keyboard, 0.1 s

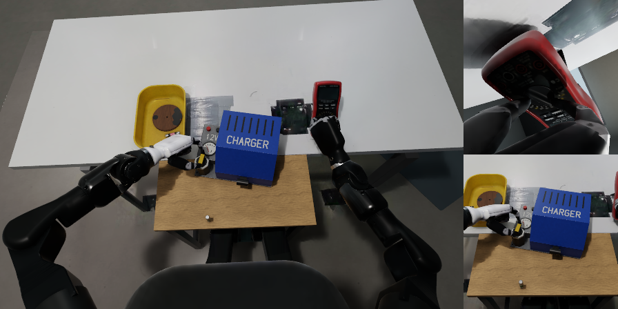R 256 781 454, 30 42 86, -80 -38 47, 23, tips -6 89 168, -6 137 177, -16 96 119, -34 97 119, -51 98 109. L -127 773 325, 59 79 -18, 34 -5 94, 29, tips -14 93 170, -15 147 177, 1 103 122, 22 107 121, 38 109 117. Camera 853, -4 91 40, 100 5 0

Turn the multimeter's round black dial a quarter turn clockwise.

R> d1 w1 e3 j3 z5 L> i2 e3 j2 x18
